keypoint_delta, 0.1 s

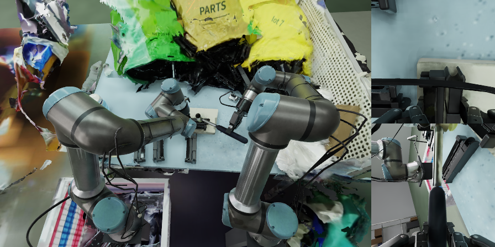R 202 890 506, -53 40 -75, 31 91 26, 29. L 15 992 620, 28 96 0, 3 0 100, 52. Camera 1038, 0 85 53, 100 0 0

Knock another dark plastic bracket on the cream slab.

R500500500509526507491474493 L501504502499500460501500539
